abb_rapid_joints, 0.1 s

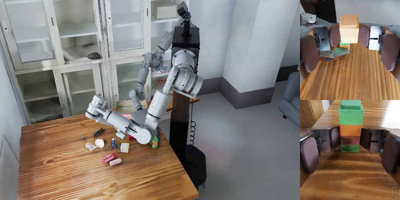R joints -56 107 149 28 -10 47 -138, 161 311 29, -48 79 -38, 86 51 0, 36. L joints -112 -64 109 -95 -88 131 93, 197 343 154, -68 -44 -59, -56 83 4, 36. Torso joints 362. Base. Camera 16 1722 1367, 10 -82 -56, -99 -13 0
T_ROB_R: MoveAbsJ [-56.0,106.7,148.5,28.1,-10.3,46.6,-137.6], vmax, fine, tool0;
T_ROB_R: g_MoveTo 35.8;
T_ROB_L: MoveAbsJ [-112.0,-64.5,108.5,-94.7,-88.4,130.6,93.4], vmax, fine, tool0;
T_ROB_L: g_MoveTo 36.3;
Set_torso [361.9];
Set_base [0.0,0.0,0.0];

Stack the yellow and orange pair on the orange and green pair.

T_ROB_R: g_MoveTo 35.4;
T_ROB_L: MoveAbsJ [-110.1,-65.6,108.4,-94.8,-87.1,129.3,97.4], vmax, fine, tool0;
T_ROB_L: g_MoveTo 35.7;
